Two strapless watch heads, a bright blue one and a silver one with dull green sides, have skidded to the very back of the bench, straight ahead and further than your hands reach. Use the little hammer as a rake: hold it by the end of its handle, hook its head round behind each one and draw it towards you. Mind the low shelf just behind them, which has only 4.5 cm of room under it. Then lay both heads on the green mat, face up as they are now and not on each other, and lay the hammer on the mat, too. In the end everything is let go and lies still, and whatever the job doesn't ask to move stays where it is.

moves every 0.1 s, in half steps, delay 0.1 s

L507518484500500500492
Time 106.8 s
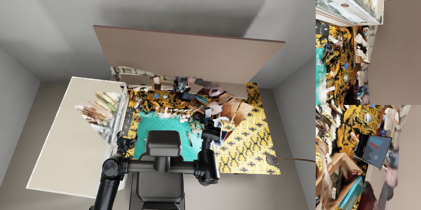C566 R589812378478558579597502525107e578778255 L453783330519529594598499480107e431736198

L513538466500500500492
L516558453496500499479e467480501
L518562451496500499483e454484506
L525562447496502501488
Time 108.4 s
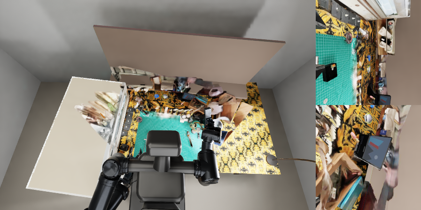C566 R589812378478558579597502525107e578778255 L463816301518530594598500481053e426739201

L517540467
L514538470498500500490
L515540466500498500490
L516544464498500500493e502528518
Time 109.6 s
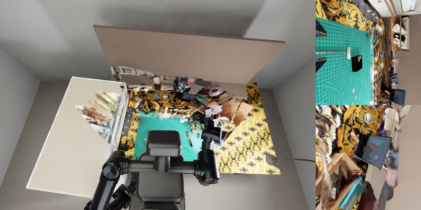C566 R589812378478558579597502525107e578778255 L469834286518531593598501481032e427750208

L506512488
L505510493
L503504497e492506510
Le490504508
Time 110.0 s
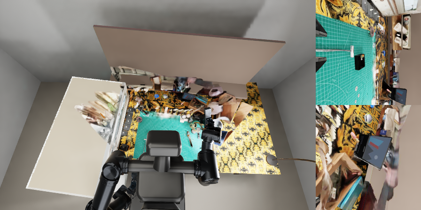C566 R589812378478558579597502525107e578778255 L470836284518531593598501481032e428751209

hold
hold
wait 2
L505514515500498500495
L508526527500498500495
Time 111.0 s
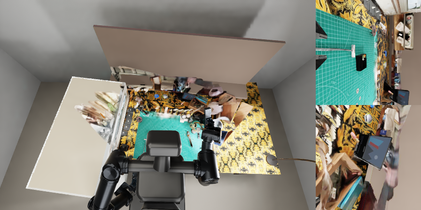C566 R589812378478558579597502525107e578778255 L471840289517531593598500482024e429756213

L507516513
L507512511
L503508505
L503508503
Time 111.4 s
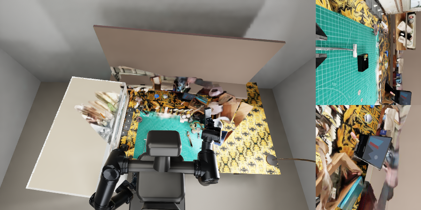C566 R589812378478558579597502525107e578778255 L472843292517531594598501482021e429759217

L502514502
L503514503e497516521
L502510502e492512518
L502504502500502498479
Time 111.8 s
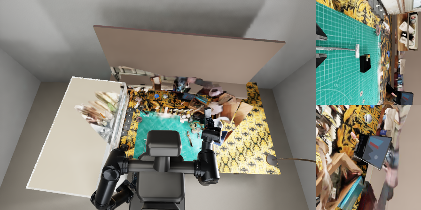C566 R589812378478558579597502525107e578778255 L472845292517531594598501482021e429761219

L502502500500500498479
L502500500500500500488
hold
hold
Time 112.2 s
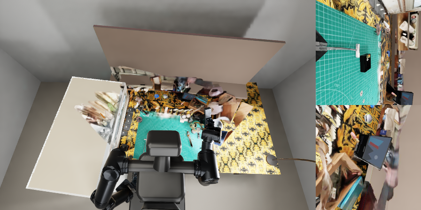C566 R589812378478558579597502525107e578778255 L472846292517531593598500482002e428761219

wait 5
L500474502
L501450506
L501420522500502500499
L504404536496502501499
L508420554494500499499
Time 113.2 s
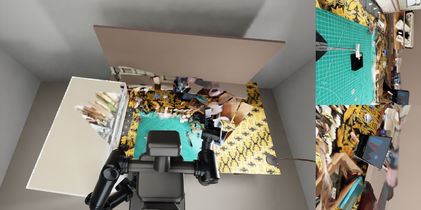C566 R589812378478558579597502525107e578778255 L473835296518533593598501481002e423755216

L514450560492500500499
L513464569492502502499
L508476545
L500500500500500500499
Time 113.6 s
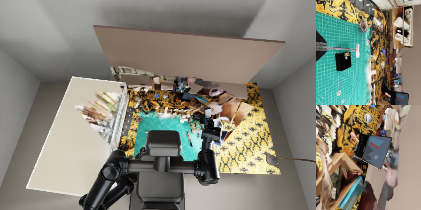C566 R589812378478558579597502525107e578778255 L475827304517540590598501481002e417750214

L500500500
L496506491
L496506493
L499504496
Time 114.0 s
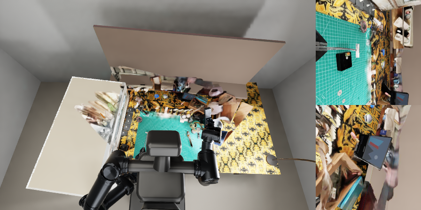C566 R589812378478558579597502525107e578778255 L475828304518539590598501481002e418750213

hold
hold
L503500505e500502500
L507502521498502502499e507508505
L512500546e514518509
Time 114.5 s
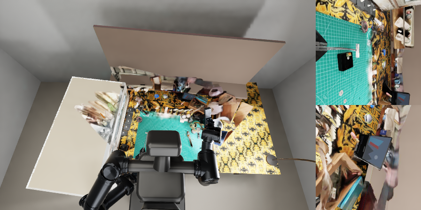C566 R589812378478558579597502525107e578778255 L475828304518540590598501480002e418750213

L517494574503500503499e524530515
L500500500500500500499
L500500500500500500499
L499496506
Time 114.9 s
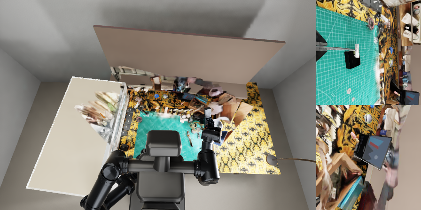C566 R589812378478558579597502525107e578778255 L477832302518545587598502479002e419751213

L499494504
hold
hold
hold
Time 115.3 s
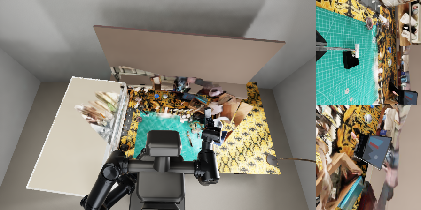C566 R589812378478558579597502525107e578778255 L477831303518544588598502479002e420751213

hold
L506492507e507500494
L523468530503502495499e525496484
L535432558506502490499e548492469
L526406578506500490499e568486458
L503392585507498494499e580480455
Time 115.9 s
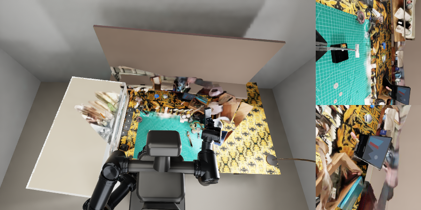C566 R589812378478558579597502525107e578778255 L482823310522542588597499476002e426750209

L473392580506494499499e583474457
L450404562502492502499e578472464
L444424541499492504499e564474473
L456452524499494504499e540482485
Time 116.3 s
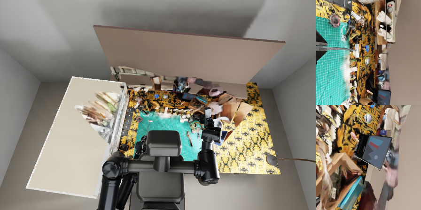C566 R589812378478558579597502525107e578778255 L478804324521540589597499477002e440745202

L480478511e517492494
L494496501
hold
hold
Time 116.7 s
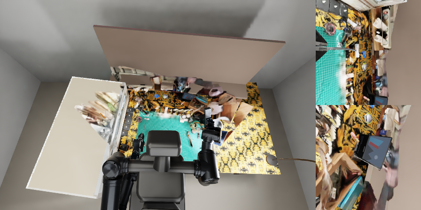C566 R589812378478558579597502525107e578778255 L474800326519541589598501479002e445744200

hold
L501502506e501506504
L502510518498498498499e503522514
L504520536493496497499e504542528
L510524553493496497499e506562544
L517522568493496497499e507574560
L522522579491496498499e509582576
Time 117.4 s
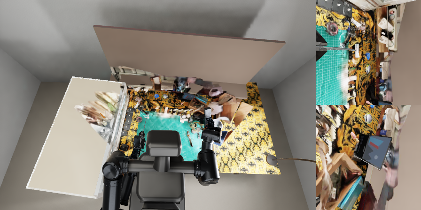C566 R589812378478558579597502525107e578778255 L475805332517546587598499482002e446752207

L528514588491498498499e510584590
L533506591491502498499e510580600
L537498590492504500499e512574608
L536490588493504504499e511564612
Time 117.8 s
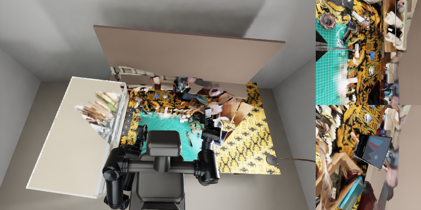C566 R589812378478558579597502525107e578778255 L479811347516554582598496483002e447767223

L536482580493506504499e510552610
L532476569495506505499e510540600
L525474558497506505499e509528586
L522478542497506505499e507518568
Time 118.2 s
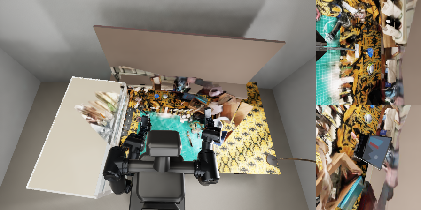C566 R589812378478558579597502525107e578778255 L485809361517560578598499480002e449776242

L512482528e504510544
L509488512e502504520
L505496503
hold
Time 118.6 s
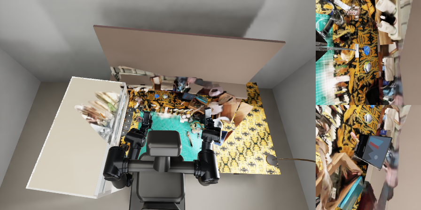C566 R589812378478558579597502525107e578778255 L487807365517561577598500478002e450779250

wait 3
L503504505498500500499e500502510
L512518516494500499499e501506531
L520532532490500500499e501508559
L524542550484500502499e501508586
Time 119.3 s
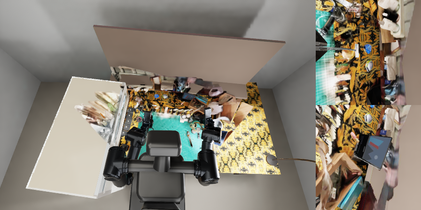C566 R589812378478558579597502525107e578778255 L489809367517564575598499478002e450779254

L524542562480500504499e502504608
L519534574481500506499e501496623
L513522577479500507499e500484629
L507510576479500507499e501474631
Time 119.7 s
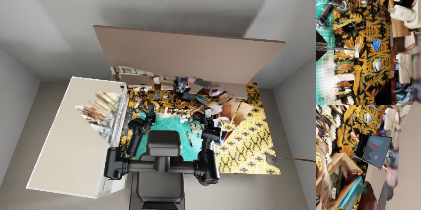C566 R589812378478558579597502525107e578778255 L495819377516575564598497478002e450779274

L501492576481500508499e501464625
L495480567483500508499e501458613
L492472557487500507499e501458594
L492474545489500507499e501464569
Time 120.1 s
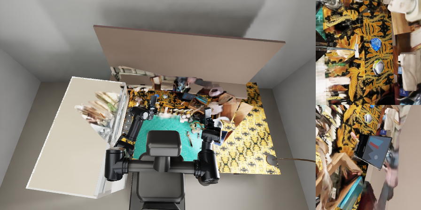C566 R589812378478558579597502525107e578778255 L496818389513584552597499478002e450773296

L492480528495500503499e501476543
L497488515e500490518
L497498505
hold
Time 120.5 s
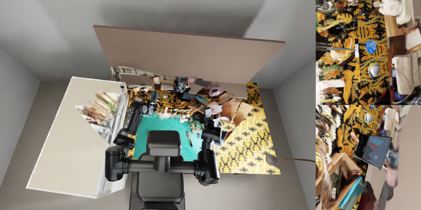C566 R589812378478558579597502525107e578778255 L496815394511586549597500478002e451769304

hold
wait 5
L501502522
L502502545
L500500566
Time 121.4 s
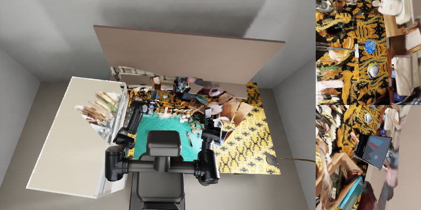C566 R589812378478558579597502525107e578778255 L496816396512587549597499478002e450767307

L500500574e491444570
L499498562500498502499e487448560
L492502563
L499506568
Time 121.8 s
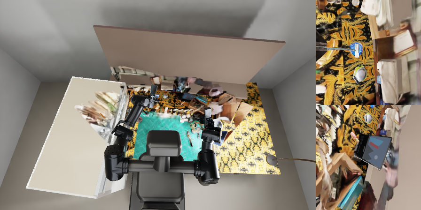C566 R589812378478558579597502525107e578778255 L496817409512587549598499479002e449758318

L500500547
L500506529
L501520524
L501528512e506472519
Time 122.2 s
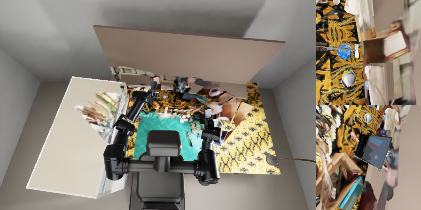C566 R589812378478558579597502525107e578778255 L496819418511586549598499479002e453750325

L503524503498498502499e501482514
L492516490495498507499
L501502477491496504499
L511498459492494500499
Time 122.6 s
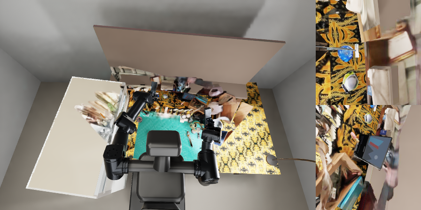C566 R589812378478558579597502525107e578778255 L496822417509588547598501480002e453748326

L514502442496490499499
L509510430498492498499
L508510426500494498499e460556450
L504508425e455546453
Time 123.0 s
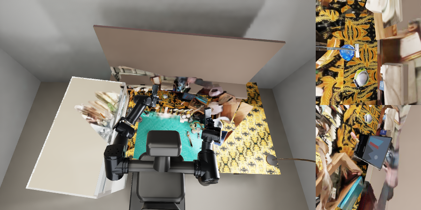C566 R589812378478558579597502525107e578778255 L498821407506589545599500486002e450756320

L497508425
L499508424498500500499
L502506426
L500504455
